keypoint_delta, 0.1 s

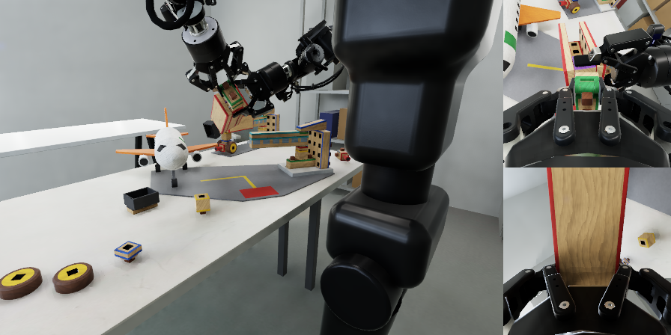R -59 54 725, -82 43 -36, 54 80 -27, 64. L -61 14 693, 23 65 72, 84 -51 20, 32. Camera 296, 0 29 96, 100 0 0

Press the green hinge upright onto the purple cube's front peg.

R502497492519536501477471518 L512500498461516498514484509
